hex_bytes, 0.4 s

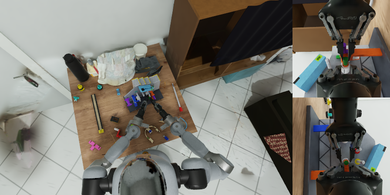R 21 1147 424, -63 -2 78, 3 -100 0, 12. L 2 1147 451, 36 -1 93, -1 100 1, 25. Camera 1264, -1 93 36, 100 1 0

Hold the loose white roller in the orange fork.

802808802802808802BE08047FE8008008008009CE
